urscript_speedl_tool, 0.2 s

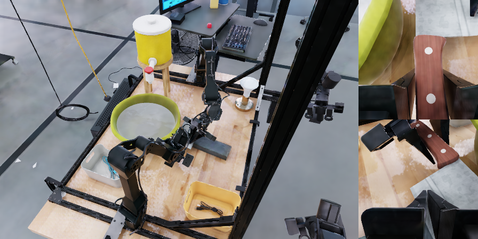R 47 919 733, -56 62 -55, -70 0 71, 0. L -37 931 688, -4 75 66, 88 34 -33, 23. Camera 971, -1 72 69, 100 1 0

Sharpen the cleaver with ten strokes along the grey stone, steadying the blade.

speedl(in_tool([0.009, -0.003, -0.004, 0.02, 0.01, 0.01]), a=5) # right
rq_move(255) # right
speedl(in_tool([-0.004, 0.004, -0.002, -0.02, -0.01, 0.01]), a=5) # left
rq_move(255) # left
